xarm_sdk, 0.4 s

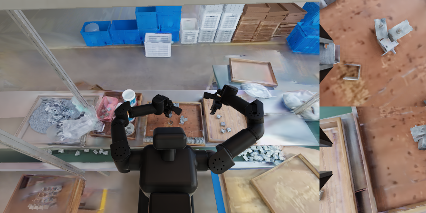R 463 -378 217, -11 16 -98, 96 -24 -15, 39. L 465 -29 164, 4 -15 -99, -82 56 -12, 31. Camera -198 20 1274, 56 3 -83, 1 -100 -2
right.set_servo_cartesian([462.9, -378.1, 216.8, -171.3, -7.5, 74.6])
right.set_gripper_position(312)
left.set_servo_cartesian([465.4, -29.0, 163.6, -173.1, -6.0, -124.9])
left.set_gripper_position(246)

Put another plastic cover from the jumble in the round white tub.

right.set_servo_cartesian([462.9, -378.0, 216.9, -171.3, -7.5, 74.6])
right.set_gripper_position(303)
left.set_servo_cartesian([495.6, 8.0, 178.6, -167.8, 1.8, -130.8])
left.set_gripper_position(159)
